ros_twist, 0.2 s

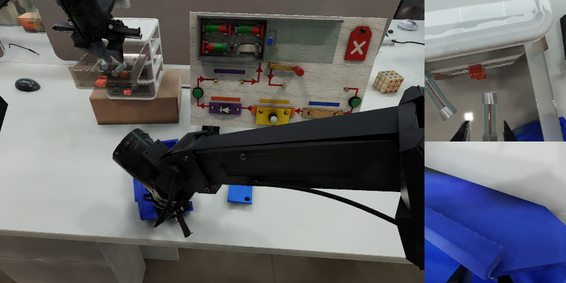R 297 144 32, 47 25 -85, -71 -47 -53, 21. L 502 266 234, 46 -6 -88, -14 -99 -1, 27. Camera -30 33 483, 74 3 -67, 5 -100 1

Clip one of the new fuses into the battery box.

right_twist: {linear: {x: -0.004, y: -0.005, z: 0.114}, angular: {x: -0.02, y: 0.01, z: 0.00}}
right_gripper: {position: 0.027}
left_twist: {linear: {x: 0.014, y: 0.002, z: -0.034}, angular: {x: 0.00, y: 0.00, z: 0.00}}
left_gripper: {position: 0.027}
